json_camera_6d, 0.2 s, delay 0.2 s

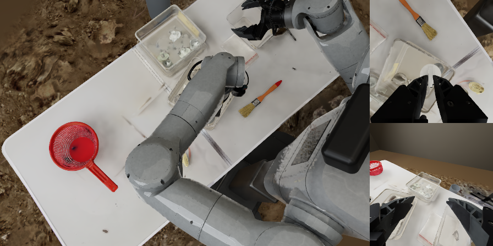R 172 -321 919, -74 -17 65, 36 -92 17, 79. L 98 -72 991, 1 23 97, -4 97 -23, 10. Camera 1060, 0 -23 -97
{"right": {"position": [0.172, -0.321, 0.919], "rotation": [-0.566, -0.353, -0.745, 0.356, -0.920, 0.166], "gripper": 0.079}, "left": {"position": [0.098, -0.072, 0.991], "rotation": [0.999, 0.039, -0.019, -0.043, 0.972, -0.229], "gripper": 0.010}}

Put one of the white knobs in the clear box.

{"right": {"position": [0.172, -0.321, 0.919], "rotation": [-0.566, -0.353, -0.745, 0.356, -0.920, 0.166], "gripper": 0.079}, "left": {"position": [0.105, -0.086, 0.994], "rotation": [0.999, 0.042, -0.010, -0.043, 0.973, -0.228], "gripper": 0.000}}
